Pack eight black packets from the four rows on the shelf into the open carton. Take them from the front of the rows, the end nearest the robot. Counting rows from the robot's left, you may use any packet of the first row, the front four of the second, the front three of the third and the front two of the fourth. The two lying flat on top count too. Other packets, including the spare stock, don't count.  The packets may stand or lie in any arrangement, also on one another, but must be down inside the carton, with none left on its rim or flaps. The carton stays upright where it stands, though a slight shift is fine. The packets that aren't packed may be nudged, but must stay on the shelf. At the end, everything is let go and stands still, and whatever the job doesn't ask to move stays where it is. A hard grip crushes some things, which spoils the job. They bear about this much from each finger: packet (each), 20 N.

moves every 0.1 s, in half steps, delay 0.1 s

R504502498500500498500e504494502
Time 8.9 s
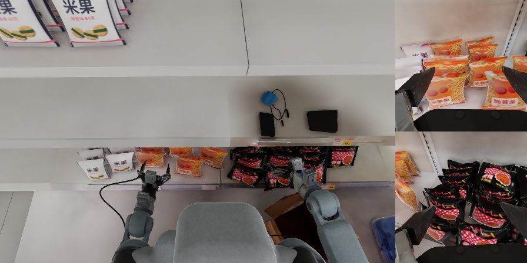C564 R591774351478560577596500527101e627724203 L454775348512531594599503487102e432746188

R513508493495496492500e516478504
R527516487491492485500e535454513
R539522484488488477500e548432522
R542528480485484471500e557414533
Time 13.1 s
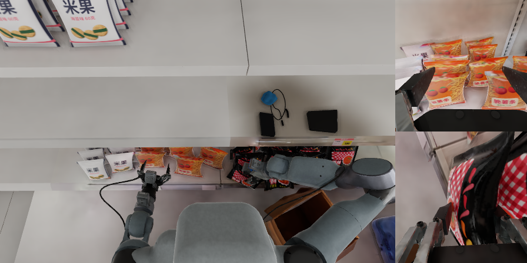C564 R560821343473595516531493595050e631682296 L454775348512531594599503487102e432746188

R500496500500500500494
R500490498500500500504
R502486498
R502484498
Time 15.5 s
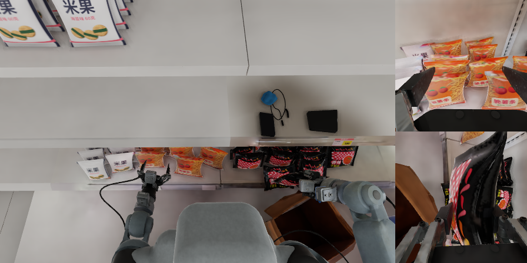C564 R603754318476587544494454589047e633702197 L454775348512531594599503487102e432746188

R552470411500480476500e451466422
R537482420500480480500e455448426
R522496438497484484500
R514500457497490490500
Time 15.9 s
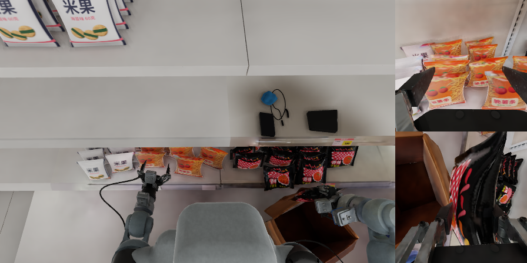C564 R612750302483590540475456587047e625698184 L454775348512531594599503487102e432746188

R504500480499494494500e486468479
R503500490e495470486
R501500494
hold
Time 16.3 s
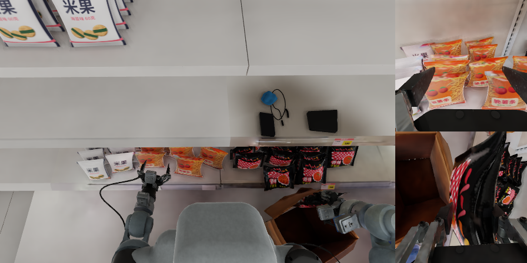C564 R612750299484590540472457586047e621695180 L454775348512531594599503487102e432746188

hold
R508512479
R513522463498498498500
R521548442496496498500e452458454
R526566431496492496500e443454449
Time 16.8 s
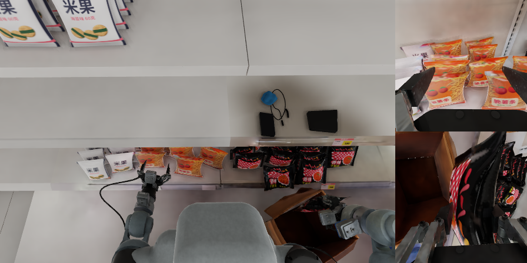C564 R614754294484590540469457585047e616695176 L454775348512531594599503487102e432746188

R526598429492494497500
R515614448496496496500
R502624474496496498500
R495626490496496500500e515518513
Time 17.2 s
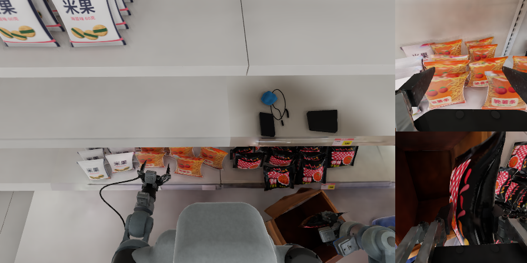C564 R620776282488593535463463585047e610694171 L454775348512531594599503487102e432746188

R492628503494496499500e545502532
R494632497488498497500
R488630505484500496500
R489630513481500492500e582530585
